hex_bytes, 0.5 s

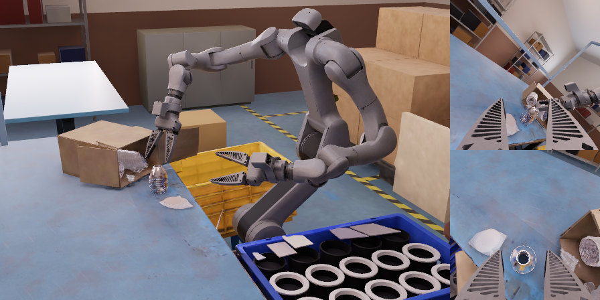R -260 717 1881, -26 86 -43, -87 -1 50, 85. L -28 653 1618, -94 9 34, 18 -71 68, 87. Camera 857, 0 34 94, 100 0 0

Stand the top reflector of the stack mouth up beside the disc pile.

7077E09948047C97FB48580080080080080080043A
